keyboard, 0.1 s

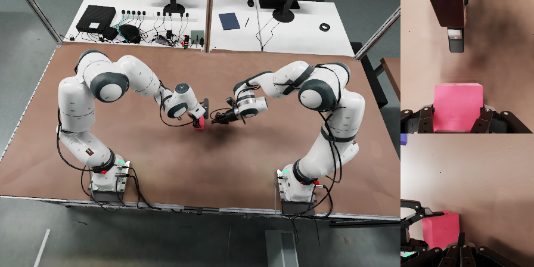R 107 1109 624, -77 64 3, 64 77 -2, 0. L 18 1116 621, 26 97 -1, -4 0 -100, 57. Camera 1154, 2 90 44, 100 -2 0

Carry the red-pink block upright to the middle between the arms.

L> z33
